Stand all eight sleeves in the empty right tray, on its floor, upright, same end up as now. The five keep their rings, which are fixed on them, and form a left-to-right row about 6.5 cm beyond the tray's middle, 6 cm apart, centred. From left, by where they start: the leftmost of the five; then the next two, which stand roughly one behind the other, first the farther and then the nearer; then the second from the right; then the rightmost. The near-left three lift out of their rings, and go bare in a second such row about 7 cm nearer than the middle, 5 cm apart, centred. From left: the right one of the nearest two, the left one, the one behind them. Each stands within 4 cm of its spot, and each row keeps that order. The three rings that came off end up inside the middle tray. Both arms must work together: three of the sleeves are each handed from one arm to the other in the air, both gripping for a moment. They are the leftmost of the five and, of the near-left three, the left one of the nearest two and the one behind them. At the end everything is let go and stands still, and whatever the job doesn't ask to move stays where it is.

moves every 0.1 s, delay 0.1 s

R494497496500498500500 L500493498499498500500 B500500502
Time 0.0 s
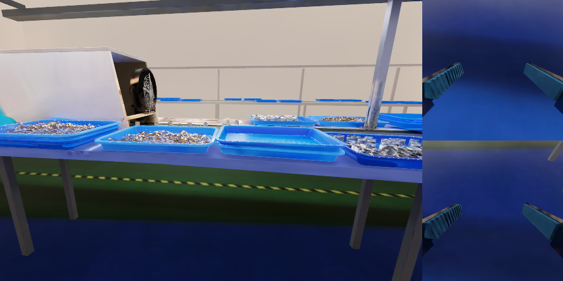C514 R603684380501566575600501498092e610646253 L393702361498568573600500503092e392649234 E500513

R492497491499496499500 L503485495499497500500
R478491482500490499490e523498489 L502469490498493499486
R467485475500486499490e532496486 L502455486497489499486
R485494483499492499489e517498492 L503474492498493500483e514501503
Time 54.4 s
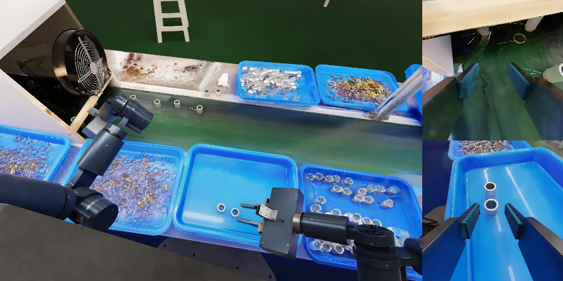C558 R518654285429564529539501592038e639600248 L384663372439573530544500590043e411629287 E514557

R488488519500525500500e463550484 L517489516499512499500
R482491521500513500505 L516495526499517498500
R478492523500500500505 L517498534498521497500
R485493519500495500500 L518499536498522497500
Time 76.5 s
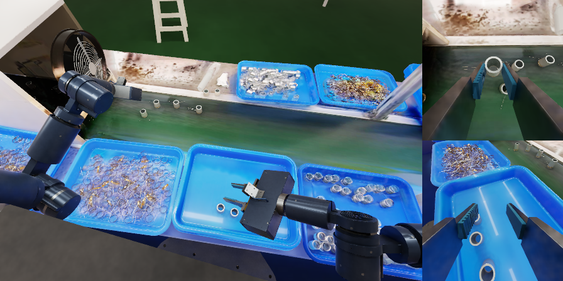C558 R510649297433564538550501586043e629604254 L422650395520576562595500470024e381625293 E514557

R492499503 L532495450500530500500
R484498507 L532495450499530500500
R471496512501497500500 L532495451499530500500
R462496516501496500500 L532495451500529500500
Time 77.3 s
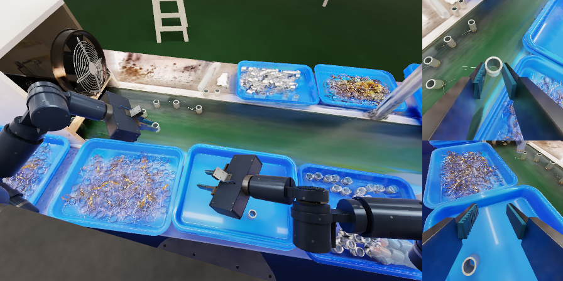C558 R486647309431564534545500589043e609601266 L450646351561576521533500405024e363619290 E514557

R476496509 L532493451500530499500
R486498505 L531493451500530500500
R494499502 L530494453500529500500
L529494456500527500500
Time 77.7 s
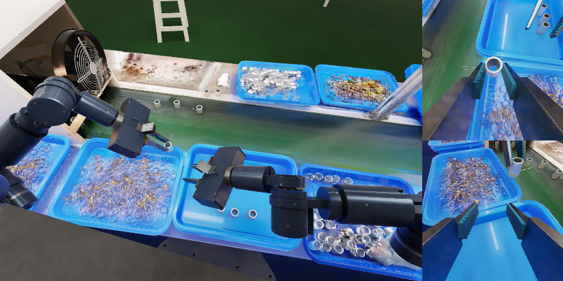C558 R479646312431564533543500590043e601598270 L463643330564577492487500401024e366616298 E514557

L524494464500522500500
L518495472500517499500
L512497482500512500500
L507498489500507500500
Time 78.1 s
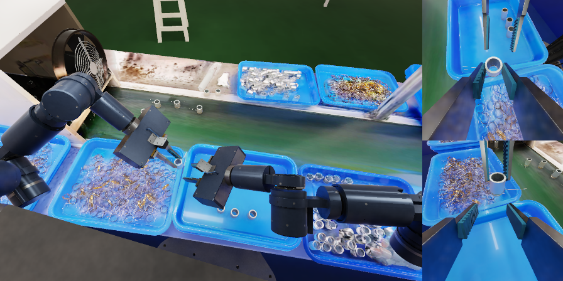C558 R479646312431564533543500590043e601598270 L472642317559577475461500408024e372614305 E514557

L504498495
hold
hold
hold
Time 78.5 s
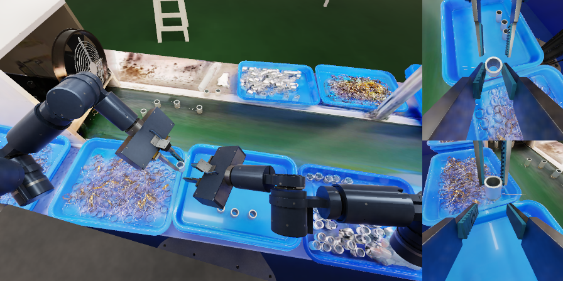C558 R479646312431564533543500590043e600597270 L473642316559576473459500409024e374614306 E514557

R496500502
R492500504500499500500
R490500505
R489500506
R491500505
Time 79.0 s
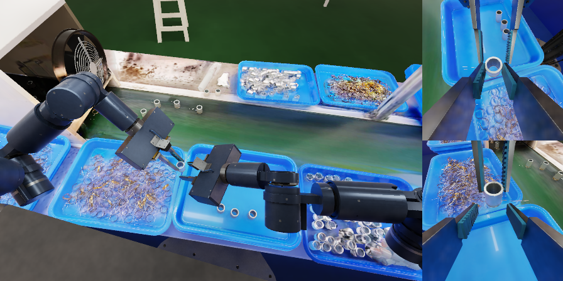C558 R475646314430564532543500590043e597596271 L473642316559576473459500409024e374614306 E514557

R493500504500499500500
R496500502500499500476
R499500500500500500476
R500500500500500500492
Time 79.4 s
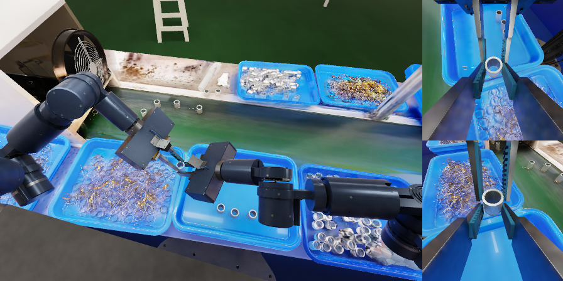C558 R474646315430564532542500591025e595595272 L473642316559576473458500409024e374614306 E514557

R500499500500500500495
R500499500500500500495
R500500500500500500495
R500500500500500500505
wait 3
L500500500500500500514
L500500500500500500514
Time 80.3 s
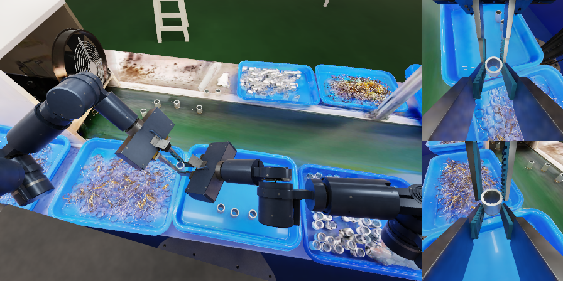C558 R474646315430564532542500591025e595595272 L472642316559576473458500409033e374614306 E514557

hold
hold
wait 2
R508501496 L495493503
R516502493 L490487506
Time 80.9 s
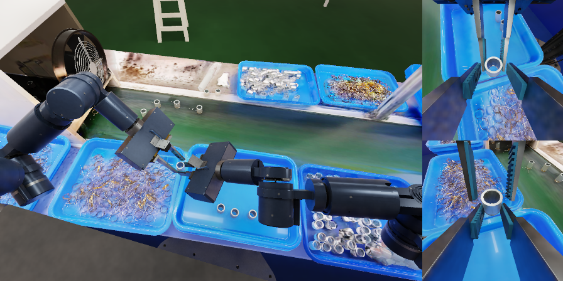C558 R474646313430564531541501591025e597596271 L472640316559576473458500409038e373613306 E514557

R528508504500505500500 L484490517500492500500
R537514515500509500500 L480494528500485499500
R534520521500510500500 L478502540500477499500
R529522525500511500500 L478509547499471499500
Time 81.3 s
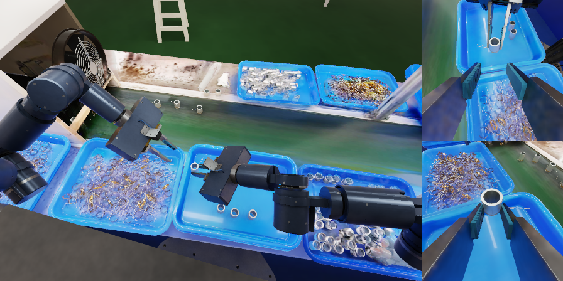C558 R487652318434564539551500586025e604601267 L465638328564575486478500402038e367613302 E514557

R517528515500506500500 L477512548500469499500
R506533505 L477513548500469499500
R502525501 L477513549500470498500
R500515499 L477512549501469498500
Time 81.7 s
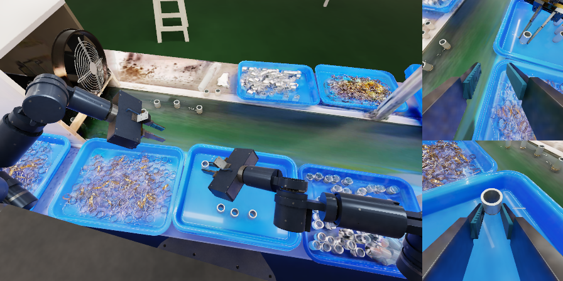C558 R493664323436564542556501583025e606607262 L454643350565574518526500403038e364618292 E514557

R500506500 L477512548501469499504
L477512548501470499505
L477511549501469499500
L476511550501469499500
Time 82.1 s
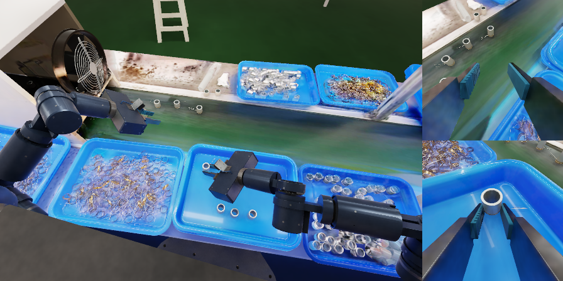C558 R493666323436564543556501583025e605608261 L444648372550573547568500427043e371625285 E514557

L478510546502471499500
L480510543502473499500
L487511536501480500500
L494512528501487500500
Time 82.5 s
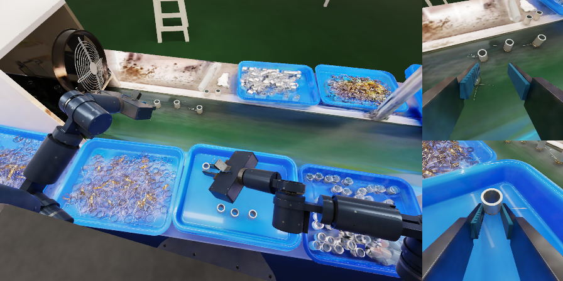C558 R493666323436564543556501583025e605608261 L435654390529571564591500459043e384630284 E514557

L498511518501494500500
L502508510
L502504504
hold
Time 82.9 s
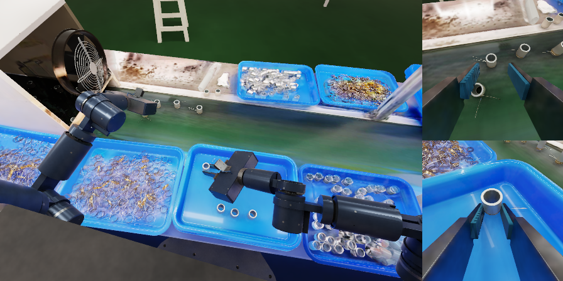C558 R493666323436564543556501583025e605608261 L435658395525571566593500464043e389630286 E514557

hold
hold
R500500500500501500514 L500506506
R500500500500501500514 L501512513
